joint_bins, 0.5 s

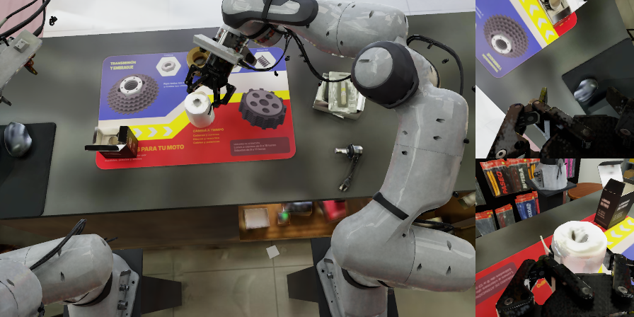R joints -15 64 49 -86 10 100 55, 448 61 100, -74 52 -44, 57 82 0, 69. L joints 12 -19 4 -138 1 121 -44, 427 455 283, 1 0 -100, -84 54 -1, 88. Camera -49 -32 1054, 33 -1 -94, -6 -100 -1

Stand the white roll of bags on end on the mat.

129 132 126 129 129 128 126 83 128 128 128 128 128 128 128 255
